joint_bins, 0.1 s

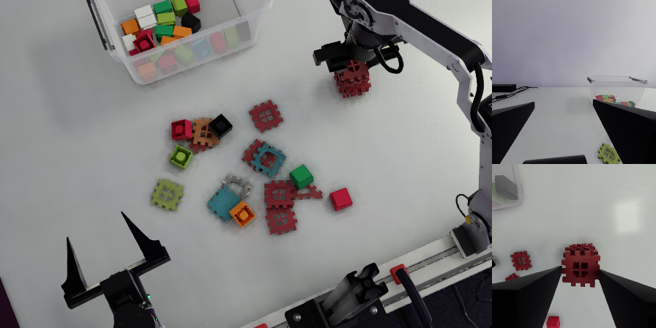R joints 12 112 82 -59 -1 21, 356 -210 92, 2 3 -100, -15 -99 -3, 52. L joints 4 1 1 -4 1 1, 239 304 196, 100 5 -7, 5 -100 -2, 88. Camera -57 186 1381, 24 -11 -96, -41 -91 0

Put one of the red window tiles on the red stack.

128 128 128 128 128 129 188 128 128 128 128 128 128 255
